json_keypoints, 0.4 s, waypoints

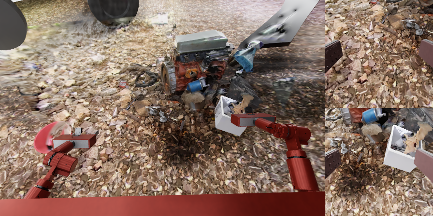R 602 -411 691, 74 0 -67, 0 -100 0, 94. L 543 411 633, 73 3 -68, 0 -100 -4, 94. Base. Camera 114 -1 1375, 62 0 -78, -2 -100 -2
{"right": {"points": [513.4, -410.9, 771.4, 602.4, -353.9, 690.8, 602.1, -467.9, 690.6]}, "left": {"points": [455.9, 407.7, 715.4, 543.5, 354.4, 631.0, 543.1, 468.3, 635.6]}, "base": [0.0, 0.0, 0.000]}

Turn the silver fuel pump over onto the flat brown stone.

{"right": {"points": [513.5, -410.9, 771.5, 602.5, -354.0, 691.0, 602.2, -467.9, 690.7]}, "base": [16.4, 11.6, -0.007]}
